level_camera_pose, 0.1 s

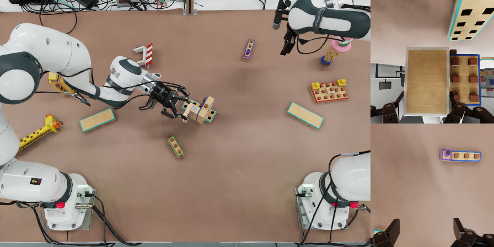R 417 835 666, 0 100 0, 30 0 95, 82. L 5 899 391, 83 32 -46, 50 -5 87, 64. Camera 1038, -1 94 35, 100 1 0
R604709416500600500530500595082 L501725348583532454550495587064

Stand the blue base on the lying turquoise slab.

L507727349585526453548500588023
